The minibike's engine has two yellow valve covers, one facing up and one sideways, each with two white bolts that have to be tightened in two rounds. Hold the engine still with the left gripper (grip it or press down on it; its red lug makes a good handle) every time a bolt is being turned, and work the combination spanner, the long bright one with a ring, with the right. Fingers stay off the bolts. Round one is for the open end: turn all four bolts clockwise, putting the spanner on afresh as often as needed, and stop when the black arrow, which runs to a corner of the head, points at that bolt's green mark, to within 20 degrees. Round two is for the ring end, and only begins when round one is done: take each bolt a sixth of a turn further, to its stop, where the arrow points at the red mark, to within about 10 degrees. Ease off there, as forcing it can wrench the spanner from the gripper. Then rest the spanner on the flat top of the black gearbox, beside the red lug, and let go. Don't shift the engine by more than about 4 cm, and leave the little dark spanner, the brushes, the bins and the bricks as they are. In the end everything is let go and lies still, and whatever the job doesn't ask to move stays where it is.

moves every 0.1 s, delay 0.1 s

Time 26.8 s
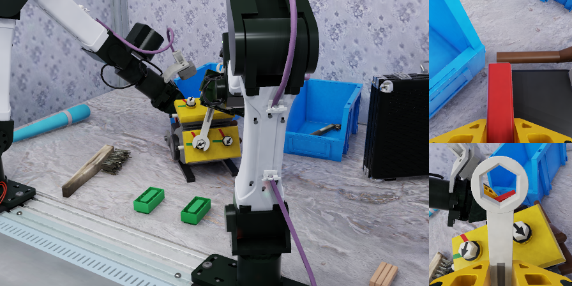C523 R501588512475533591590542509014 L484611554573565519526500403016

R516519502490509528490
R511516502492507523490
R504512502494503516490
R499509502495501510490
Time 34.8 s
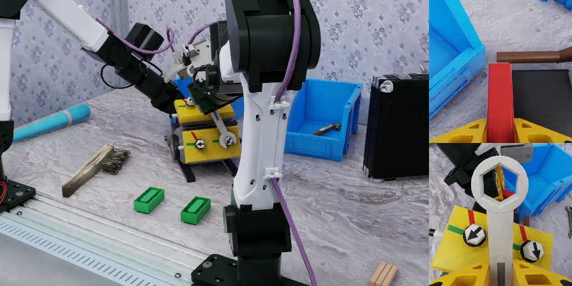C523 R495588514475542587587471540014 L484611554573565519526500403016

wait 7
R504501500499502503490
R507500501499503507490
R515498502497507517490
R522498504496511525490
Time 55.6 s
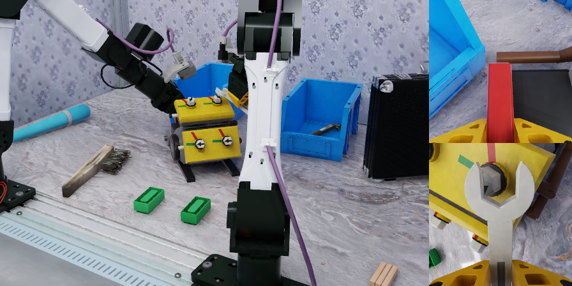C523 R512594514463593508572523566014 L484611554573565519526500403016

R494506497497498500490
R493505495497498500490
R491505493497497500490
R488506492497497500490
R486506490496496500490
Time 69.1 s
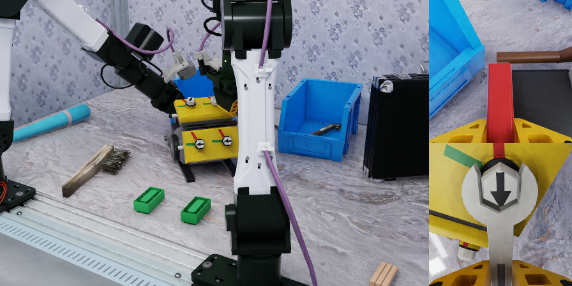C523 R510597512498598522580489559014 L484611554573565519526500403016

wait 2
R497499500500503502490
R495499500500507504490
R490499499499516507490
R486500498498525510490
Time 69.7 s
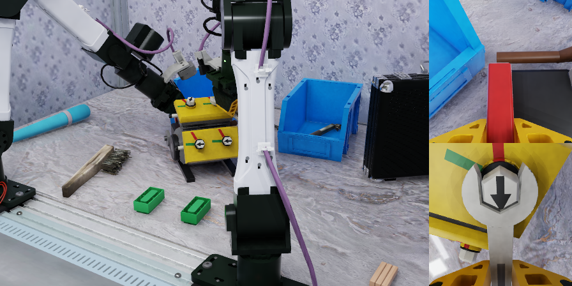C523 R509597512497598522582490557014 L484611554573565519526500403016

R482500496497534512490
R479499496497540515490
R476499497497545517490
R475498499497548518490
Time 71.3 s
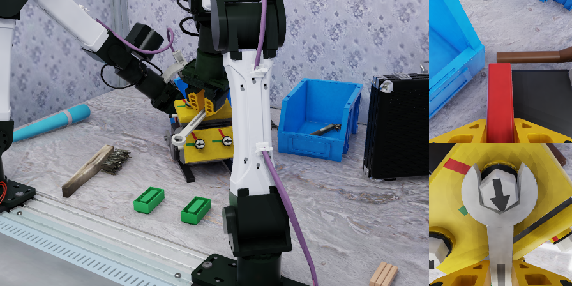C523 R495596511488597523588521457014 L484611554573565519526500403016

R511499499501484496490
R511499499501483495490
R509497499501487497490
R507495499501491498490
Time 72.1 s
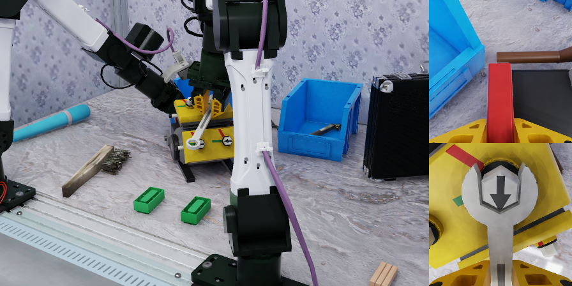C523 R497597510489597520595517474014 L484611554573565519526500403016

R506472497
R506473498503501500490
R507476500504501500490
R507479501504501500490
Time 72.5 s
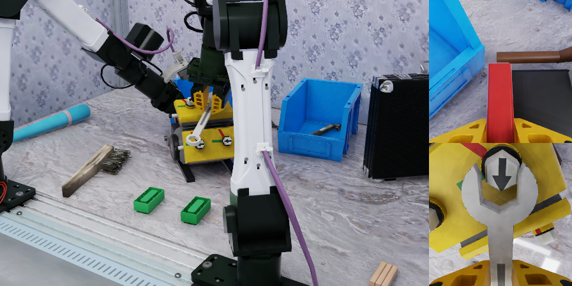C523 R497594508488598518595517475014 L484611554573565519526500403016

R508482502504502499490
R509484502503502499490
R509485502503502499490
R509485502503502499490
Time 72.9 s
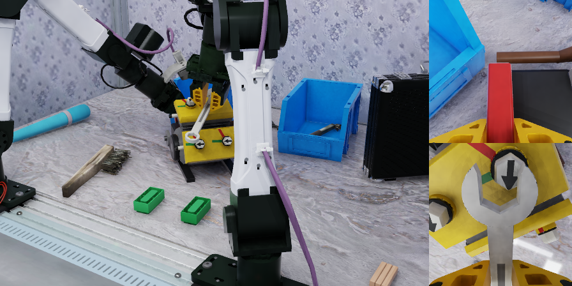C523 R496592508486597519595518476014 L484611554573565519526500403016

R507487501503502499490
R507491500502502498490
R507496500
R506501500
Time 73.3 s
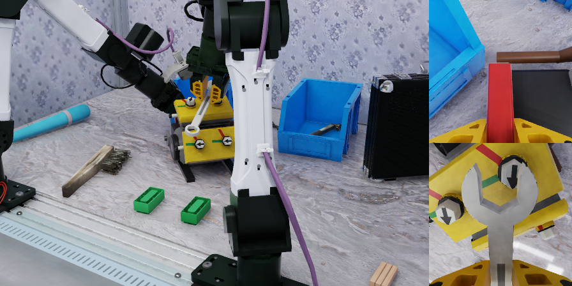C523 R496588508486596522595519477014 L484611554573565519526500403016

R505502501
R503503501
R502503501
R501503501
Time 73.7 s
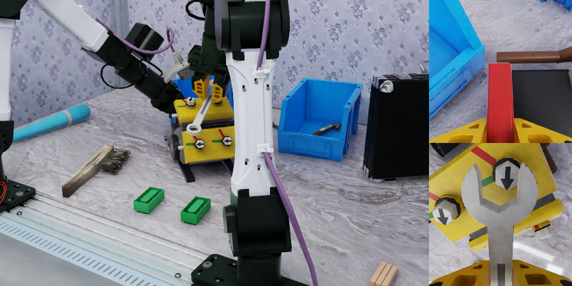C523 R497588508487597523595519476014 L484611554573565519526500403016

R501502501
R500502500
R500502500
R500502500
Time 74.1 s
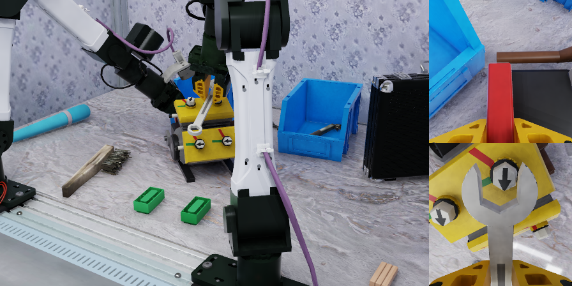C523 R498588508488597523595518476014 L484611554573565519526500403016

R500502500
R500502500
R500502499
R500502499
R504501500499492500490
R509500501498484500490
R520500504499465499490
R526500507499448499490
R528509509500434501490
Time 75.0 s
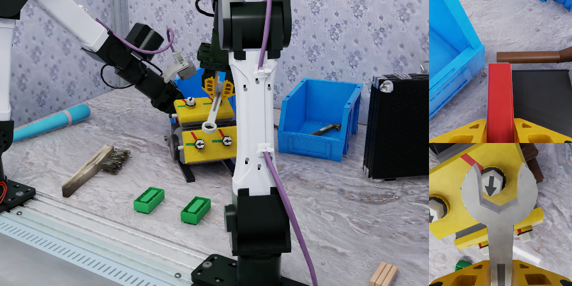C523 R504586510487597522598515491014 L484611554573565519526500403016

R526516507501426503490
R517522504501432505490
R508523502501441506490
R496519499501458507490
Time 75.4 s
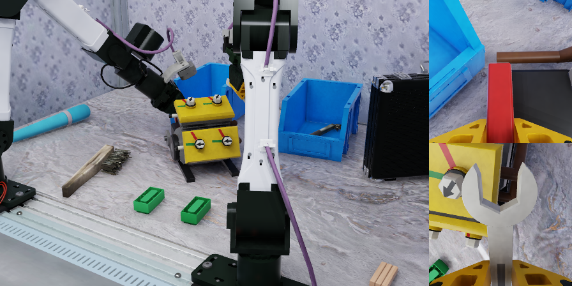C523 R516590515479597512587513547014 L484611554573565519526500403016

R490514499500472507490
R488509497499484506490
R490507497498491506490
R490507498497494506490
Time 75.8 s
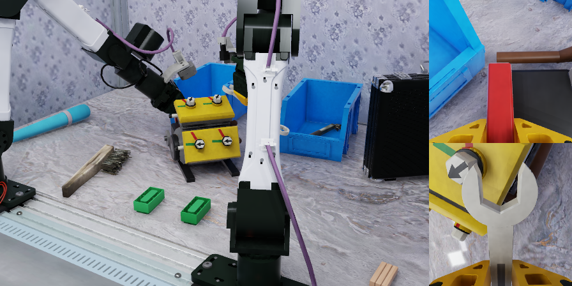C523 R517592515475597509572512568014 L484611554573565519526500403016

R490507498496496506490
R491507498496497506490
R491507498496498506490
R492506497497498505490
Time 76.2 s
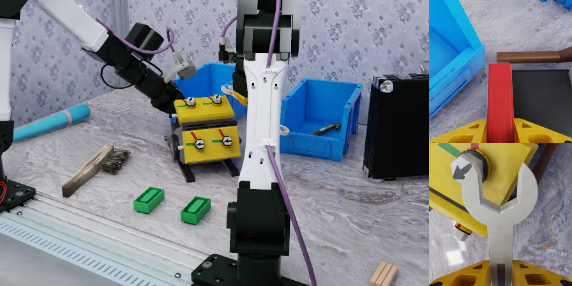C523 R516593515474596507570514570014 L484611554573565519526500403016

R494503498498499503490
R496501498
R498501498
hold
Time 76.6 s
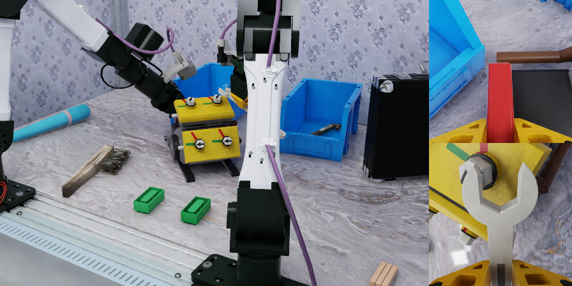C523 R515594515470595505569517571014 L484611554573565519526500403016

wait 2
R496503498499499500490
R493505498498498500490
R491507496497498500490
R490509495496498501490
R489509494496497501490
R488510493495497500490
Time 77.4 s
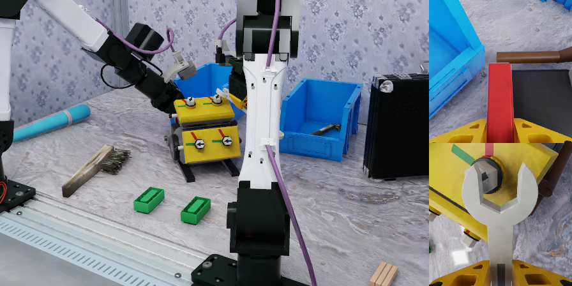C523 R513594515470595505568518571014 L484611554573565519526500403016

R488509491495497500490
R488509490495497500490
R488508489496497500490
R486508488496496500490
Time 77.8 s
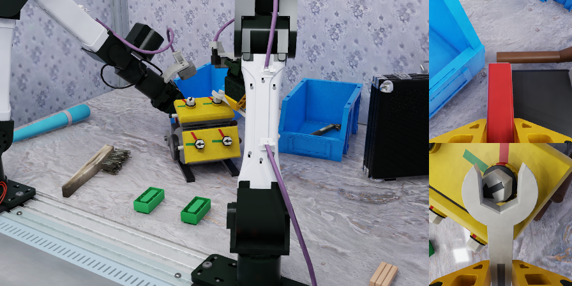C523 R511595514469595503566519572014 L484611554573565519526500403016

R487508489498498498490
R490504494501500496490
R494501495505503493490
R496500496508505489490
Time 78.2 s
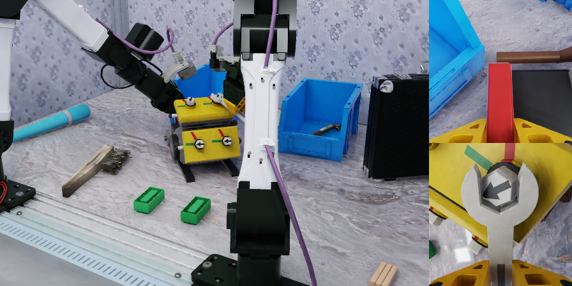C523 R511597513470595503567519572014 L484611554573565519526500403016

R498500497511507486490
R499499498511507483490
R500499499511507482490
R501498500510507482490
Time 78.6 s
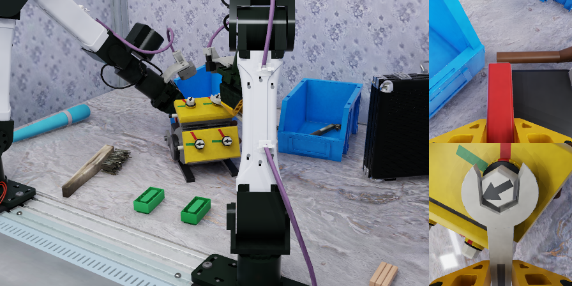C523 R511597513484598515574502568014 L484611554573565519526500403016

R501498501509506486490
R500497501507504489490
R500497502505503493490
R499497502504502495490
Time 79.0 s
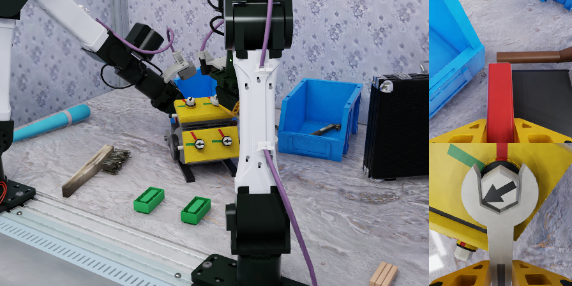C523 R510597513493598520575492565014 L484611554573565519526500403016

R499497502504501496490
R499497502504501496490
R499497502504501496490
R499497502503501496490
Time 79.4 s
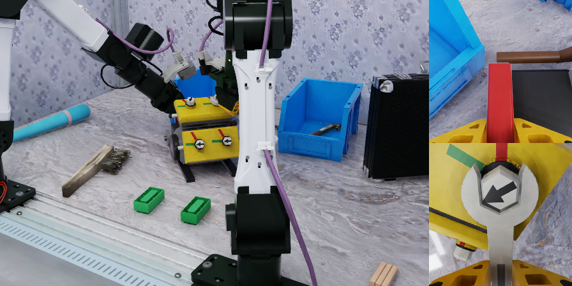C523 R510597513495598520576491565014 L484611554573565519526500403016

R499498501503501497490
R499498501
R499498501
R499498501
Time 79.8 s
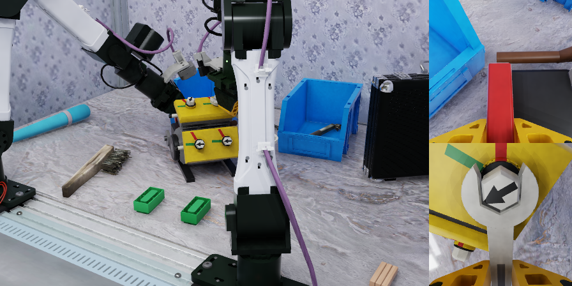C523 R510597513498598522576487564014 L484611554573565519526500403016

R499498500
R499498501
R499498500
R499498500
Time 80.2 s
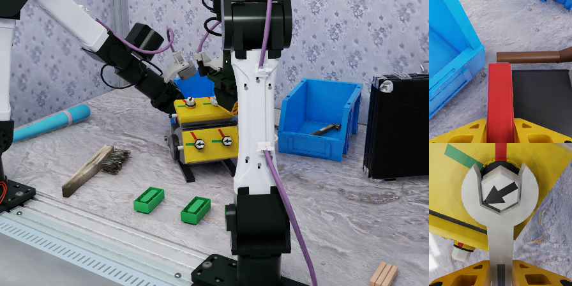C523 R510597513498598522576487564014 L484611554573565519526500403016

R499498500
R499498500
R497498500500503502490
R495498500499507503490
R491499498498517506490
R487499496497525509490
R483499495496534512490
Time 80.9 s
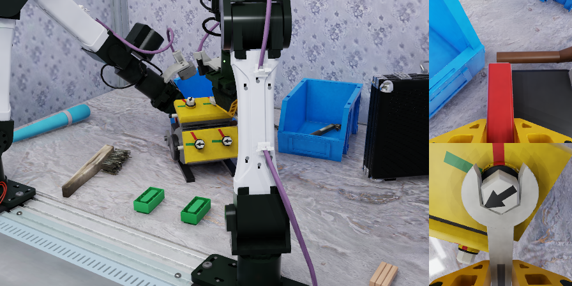C523 R509597513498598522582489557014 L484611554573565519526500403016

R480499494495540515490
R477499496495545517490
R475498498495547518490
R474497500495549519490
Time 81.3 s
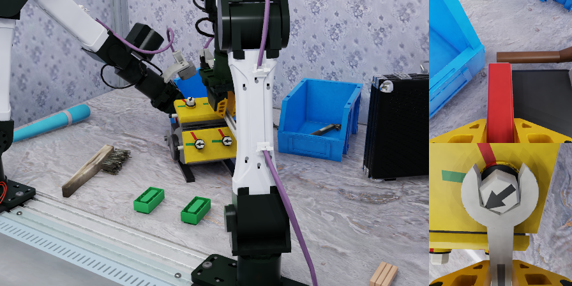C523 R505597510496598519596499527014 L484611554573565519526500403016

R474496503496549519490
R476495505496548519490
R477494507496546518490
R481494508497539516490
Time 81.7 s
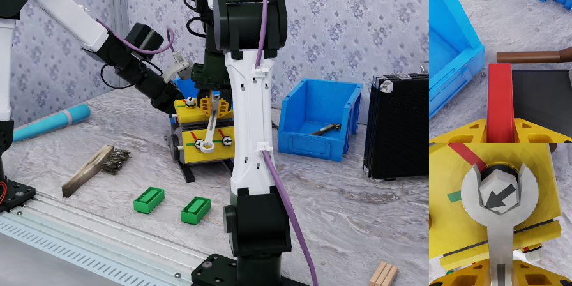C523 R499597510491598519598512485014 L484611554573565519526500403016

R484494508497533514490
R488494508498524511490
R491494507498518509490
R497495506499510506490
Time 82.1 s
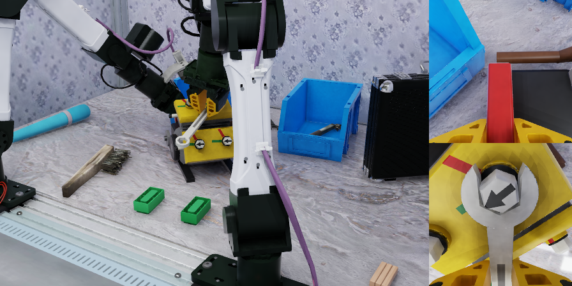C523 R495596511488597521589520460014 L484611554573565519526500403016

R502496505499503504490
R505497503500495501490
R509497501501488498490
R510498500501483497490
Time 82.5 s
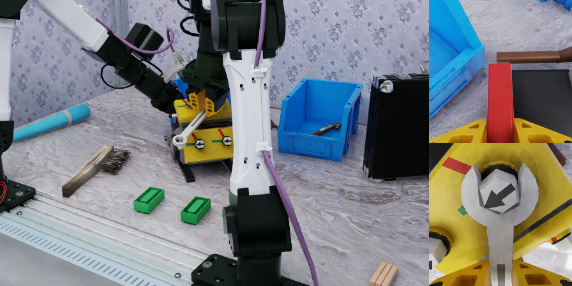C523 R495596511488597521589520459014 L484611554573565519526500403016

R511498500501481496490
R509496500501486497490
R508495500501490498490
R507489499501494499490
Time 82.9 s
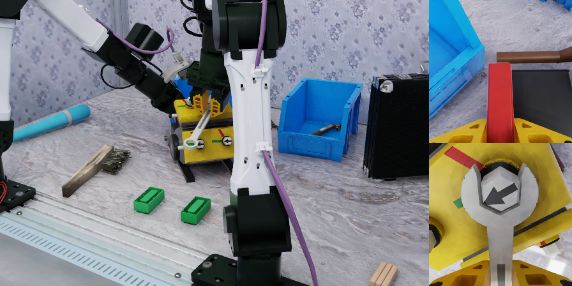C523 R497597510488597520594517472014 L484611554573565519526500403016

R506484498501496500490
R506479497
R506474497
R507472499503500501490
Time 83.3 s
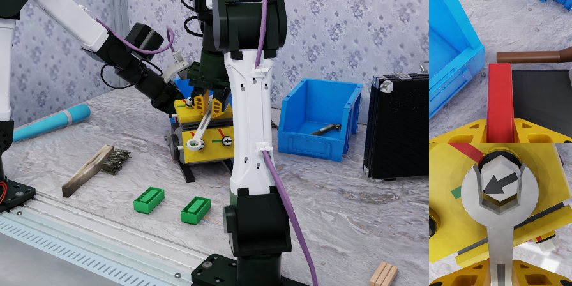C523 R497596508488598517596516476014 L484611554573565519526500403016

R507473501503500501490
R507478503503501501490
R507483503
R507487502
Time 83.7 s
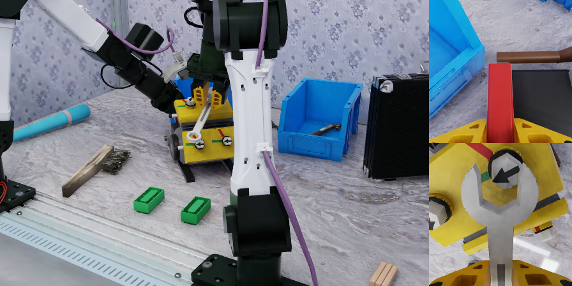C523 R497592508488598518596517477014 L484611554573565519526500403016

R507487502
R507487503
R507487504503501500490
R505489504
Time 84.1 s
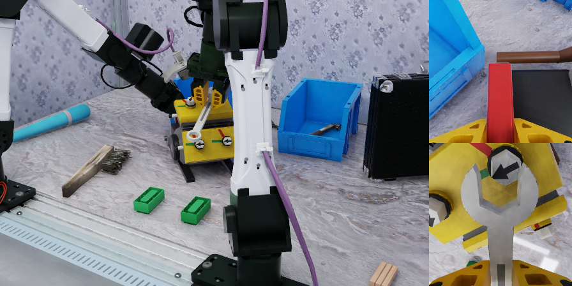C523 R497591508488598518596516477014 L484611554573565519526500403016

R505493502
R505497501
R504499501
hold
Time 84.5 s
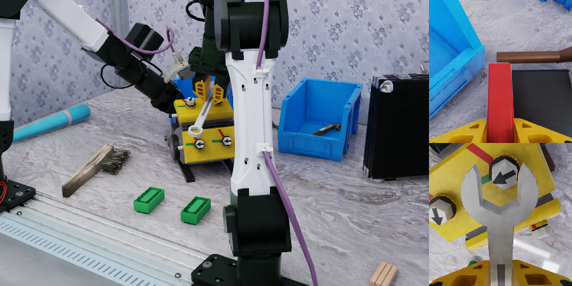C523 R498589508488597520596517477014 L484611554573565519526500403016

hold
hold
hold
R500500500500492500490
R501499500499484499490
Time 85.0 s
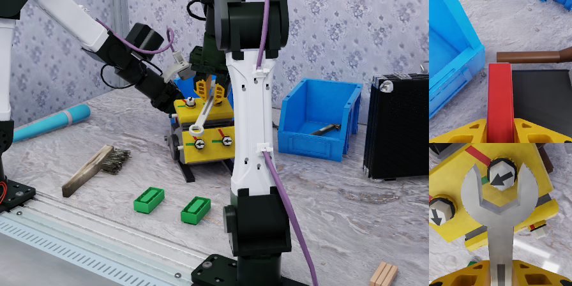C523 R498588508488597520596517477014 L484611554573565519526500403016

R503499501499464498490
R505501501499448497490
R505513502498434498490
R504526501496427498490
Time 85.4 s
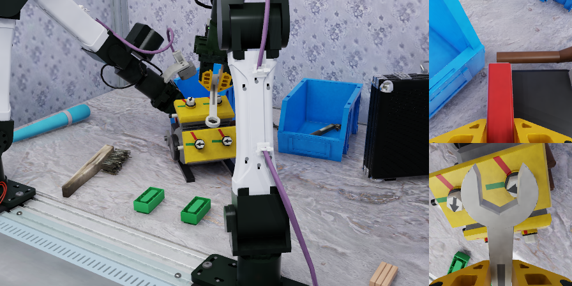C523 R500583510483596521598515510014 L484611554573565519526500403016

R500534500495433500490
R497535499496442501490
R495530497496460502490
R494524497496475503490
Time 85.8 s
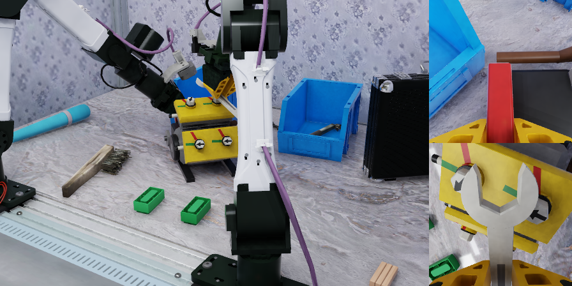C523 R502588512477597508576512564014 L484611554573565519526500403016

R495519497495487503490
R496517497495493502490
R497517497494497502490
R497517497493498502490
